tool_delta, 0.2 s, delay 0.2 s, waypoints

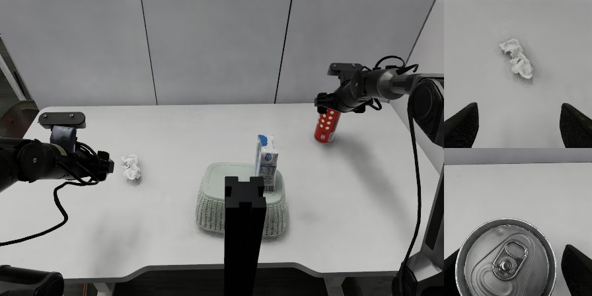R 313 540 721, 0 76 65, 100 -1 1, 73. L -262 475 442, 10 76 65, 99 0 -14, 65. Camera 657, 0 70 72, 100 0 0

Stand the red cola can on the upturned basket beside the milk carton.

R500496502500500500499 L499500500500500500499
